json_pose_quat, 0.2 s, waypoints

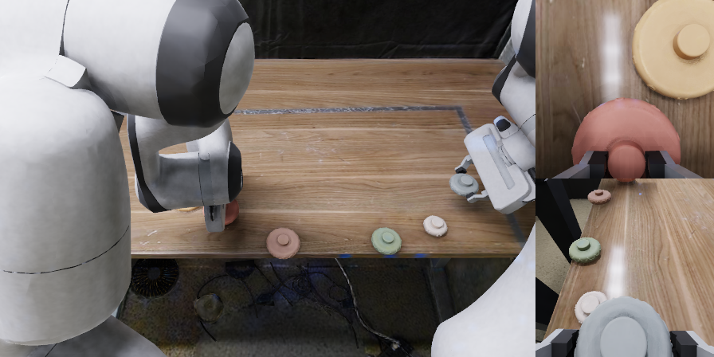R 411 -397 105, 0 57 -82, 100 0 0, 62. L 408 155 44, 0 0 -100, 100 0 0, 26. Camera -98 54 781, 62 -1 -79, -2 -100 0
{"right": {"position": [0.411, -0.397, 0.105], "rotation": [0.211, -0.674, -0.675, -0.212], "gripper": 0.062}, "left": {"position": [0.408, 0.155, 0.044], "rotation": [0.001, 0.709, 0.706, 0.000], "gripper": 0.026}}

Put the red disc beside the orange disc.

{"right": {"position": [0.411, -0.398, 0.105], "rotation": [0.211, -0.674, -0.675, -0.213], "gripper": 0.020}, "left": {"position": [0.420, 0.154, 0.031], "rotation": [0.001, 0.709, 0.705, 0.001], "gripper": 0.000}}
